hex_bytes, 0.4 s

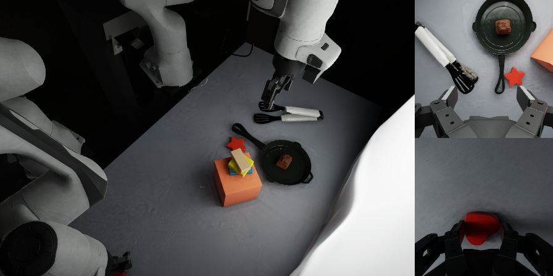R -231 679 50, 0 100 0, -96 0 -29, 49. L 187 505 453, -1 100 0, -65 -1 -76, 82. Camera 701, 0 84 53, 100 0 0

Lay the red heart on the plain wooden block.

7FB7F378D800800800E5D80080080080080080008A
